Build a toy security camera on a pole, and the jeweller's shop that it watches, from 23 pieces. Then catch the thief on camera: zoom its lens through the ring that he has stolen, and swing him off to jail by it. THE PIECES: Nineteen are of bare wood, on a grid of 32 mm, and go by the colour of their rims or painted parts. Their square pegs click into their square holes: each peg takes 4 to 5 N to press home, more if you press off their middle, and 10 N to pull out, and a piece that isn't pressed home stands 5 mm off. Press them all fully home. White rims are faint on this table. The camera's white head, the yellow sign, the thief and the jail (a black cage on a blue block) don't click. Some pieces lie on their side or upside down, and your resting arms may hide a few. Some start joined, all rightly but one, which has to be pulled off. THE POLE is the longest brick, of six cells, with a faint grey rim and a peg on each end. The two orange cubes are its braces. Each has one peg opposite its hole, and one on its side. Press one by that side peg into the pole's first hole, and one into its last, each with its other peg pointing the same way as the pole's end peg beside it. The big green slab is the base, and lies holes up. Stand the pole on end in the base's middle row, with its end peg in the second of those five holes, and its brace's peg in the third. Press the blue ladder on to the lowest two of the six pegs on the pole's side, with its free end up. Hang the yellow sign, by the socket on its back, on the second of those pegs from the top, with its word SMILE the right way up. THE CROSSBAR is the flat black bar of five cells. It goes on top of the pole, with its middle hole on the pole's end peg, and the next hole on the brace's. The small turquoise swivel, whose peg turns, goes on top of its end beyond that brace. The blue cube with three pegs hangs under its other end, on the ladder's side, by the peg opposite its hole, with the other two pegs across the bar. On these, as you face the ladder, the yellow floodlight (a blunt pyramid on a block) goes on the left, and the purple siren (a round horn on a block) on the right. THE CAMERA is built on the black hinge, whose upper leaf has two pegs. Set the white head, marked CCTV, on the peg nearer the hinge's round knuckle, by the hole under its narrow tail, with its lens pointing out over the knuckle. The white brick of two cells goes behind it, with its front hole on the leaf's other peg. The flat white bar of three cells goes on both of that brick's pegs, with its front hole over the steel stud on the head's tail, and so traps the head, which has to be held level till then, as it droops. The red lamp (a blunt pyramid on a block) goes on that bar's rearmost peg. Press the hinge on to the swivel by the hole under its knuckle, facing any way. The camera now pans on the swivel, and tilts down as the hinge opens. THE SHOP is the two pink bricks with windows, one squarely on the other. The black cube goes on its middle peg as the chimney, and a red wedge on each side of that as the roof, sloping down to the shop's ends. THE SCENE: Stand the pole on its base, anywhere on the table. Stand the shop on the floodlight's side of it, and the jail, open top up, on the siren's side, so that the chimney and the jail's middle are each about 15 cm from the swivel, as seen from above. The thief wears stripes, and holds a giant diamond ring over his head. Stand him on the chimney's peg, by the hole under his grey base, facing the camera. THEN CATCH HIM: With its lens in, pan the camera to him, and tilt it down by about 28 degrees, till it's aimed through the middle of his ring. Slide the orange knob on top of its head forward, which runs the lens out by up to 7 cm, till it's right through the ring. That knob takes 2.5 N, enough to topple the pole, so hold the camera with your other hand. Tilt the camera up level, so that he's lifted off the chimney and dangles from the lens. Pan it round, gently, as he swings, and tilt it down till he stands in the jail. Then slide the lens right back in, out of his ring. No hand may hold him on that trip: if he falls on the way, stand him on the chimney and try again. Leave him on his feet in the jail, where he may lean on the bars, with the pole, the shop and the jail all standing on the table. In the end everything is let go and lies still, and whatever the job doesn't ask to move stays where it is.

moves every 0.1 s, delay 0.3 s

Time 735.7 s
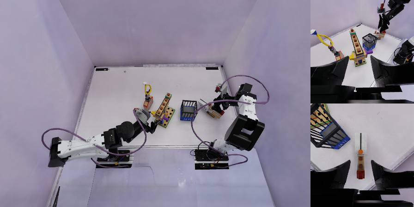C559 R594707370449569550570501571071 L497676335570508571571502430070

R498499499 L499493500503500496500
R498498499 L499493500503500497500
R498498500 L499494500503500497500
R498498500 L499495500502500498500
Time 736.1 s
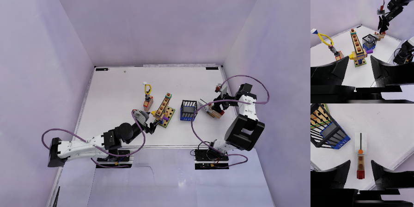C559 R594708370449570550570501571071 L496677334570505571571501430070

R498498499 L499496500502500498500
R498498499 L499496499
R497498500 L499496499
R497499499 L499496499
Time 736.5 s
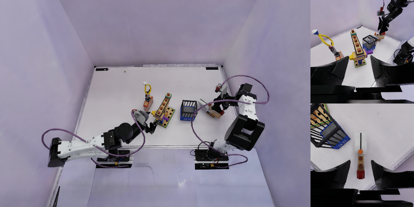C559 R594708370449570550570501571071 L496676334570504572572501430070

R498498499 L499496499
R497498499 L499496500
R498498500 L499496500
R498498500 L500497500
R497498500
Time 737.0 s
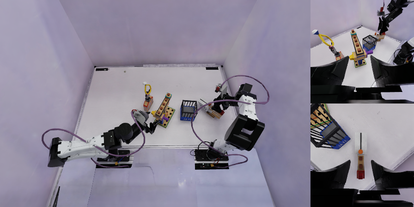C559 R594708370449570550570501571071 L496676334570503572572501430070

R498498500
R498498500
R497498500
R498498500
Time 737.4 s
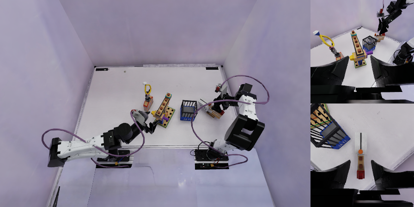C559 R594708370449570550570501571071 L496675334570502572572501430070

R497498500
R497498500
R498498500
R498498500
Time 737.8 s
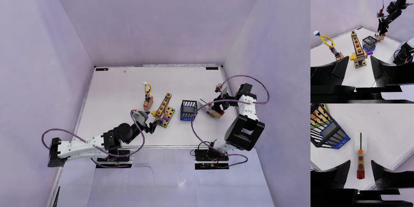C559 R594708370449570550570501571071 L496675334570502572572501430070

R497498500
R498498500
R498508500
R499517501
R499517501
R500516504
R502511506504500499500
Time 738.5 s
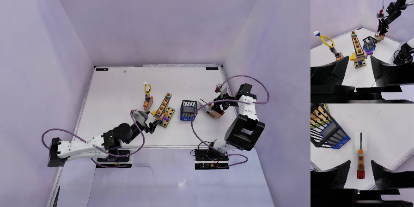C559 R594708370449570550570501571071 L496675334570501572572501430070

R502511506504500499500
R501508506503500499500
R502506506503500499500
R502505506503500499500
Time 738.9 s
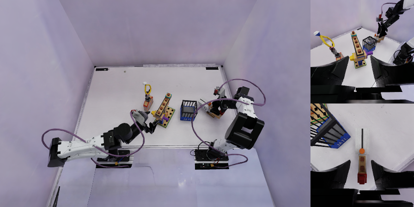C559 R594715368448570549570503571071 L496675334570501572572501430070

R501506504
R501506504
R500506504
R501506504
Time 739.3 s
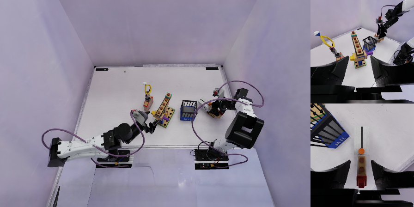C559 R594718369448570549570502571071 L496675334570501572572501430070

R500504504
R500502504
R500499504
R500499503
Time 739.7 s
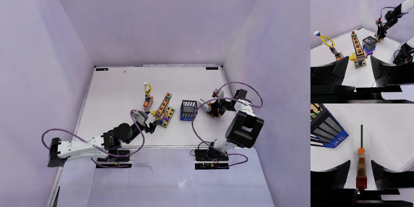C559 R594720369448570549570502571071 L496675334570501572572501430070

R500499503
R500499503
R500499503
R500499503
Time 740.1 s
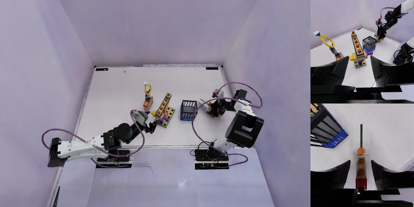C559 R594721369448570550570501571071 L496675334570501572572501430070

R500499503
R500499502
hold
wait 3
R499499500500500501460
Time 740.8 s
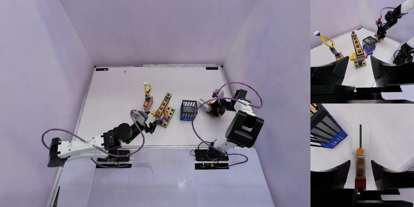C559 R594721370449570550570501571071 L496675334570501572572501430070

R499499500500500501460
R499499500500500501460
R498500499499500501467
R498500499499500501469
R498500499499500501470
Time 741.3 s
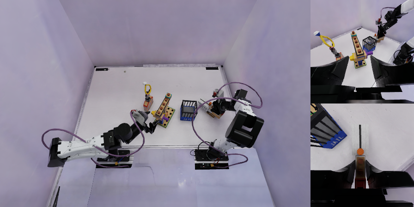C559 R595721370449569551571500571032 L496675334570501572572501430070

R498500499499500501470
R498500499
R498500499
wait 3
R499489500
R500477501
R498458503
R497440508501499499490
R488431520503497497490
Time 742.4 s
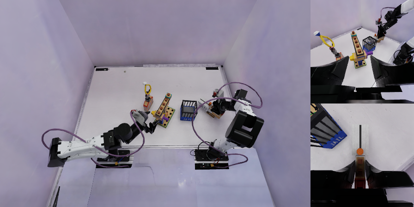C559 R595720370449569550571501571031 L496675334570501572572501430070

R476429526503494496490
R463434528501493496490
R459440527500494496490
R458448524498496496490
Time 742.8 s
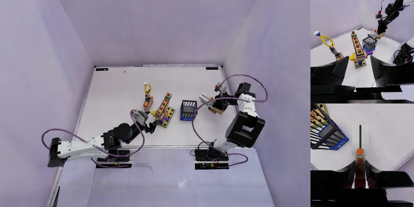C559 R593707374447569549569501572031 L496675334570501572572501430070

R458451521498498496490
R456450517500499496490
R454448515502499496490
R452447510503499497490
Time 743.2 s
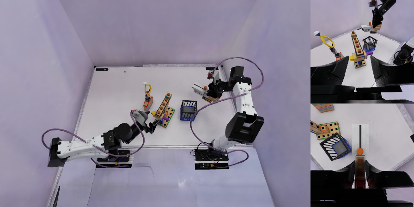C559 R581690382444569545561498579031 L496675334570501572572501430070

R451447507504500497490
R451449502504500498490
R450449497505500499490
R450449492505501500490
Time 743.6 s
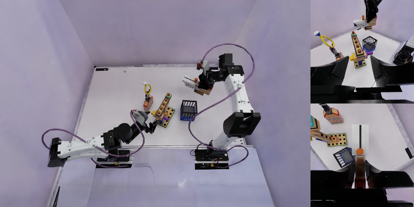C559 R562675388441570540554497584031 L496675334570501572572501430070

R450449489506501501490
R452451484506501502490
R454452482506501503490
R460456479506502504490
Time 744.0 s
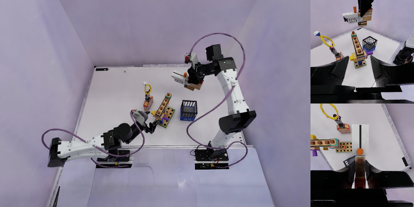C559 R546664387439569538550496587031 L496675334570501572572501430070

R463457479506502504490
R470463479505503504490
R475467482505503504490
R484475487505504503490
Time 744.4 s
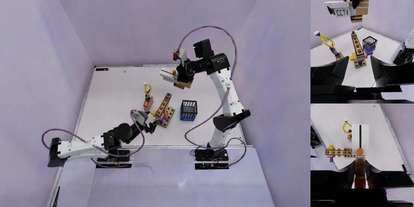C559 R526650379434566536544496590031 L496675334570501572572501430070

R490486491503504500490
R493492495502504499490
R495494498502504499490
R498497501502504498490
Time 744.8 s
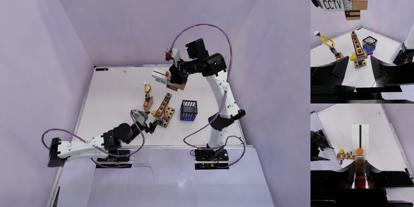C559 R517645372431564533542498591031 L496675334570501572572501430070

R500495503504504498490
R501493504505504499490
R501493504506503499490
R501493504506503500490
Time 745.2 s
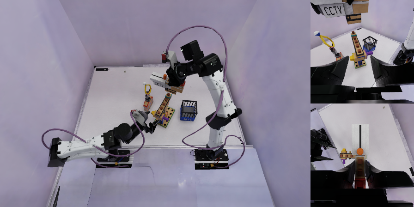C559 R515648370434569529543502590031 L496675334570501572572501430070

R501496504505503499490
R502495504505503499490
R501486505508503501490
R501484505508502502490
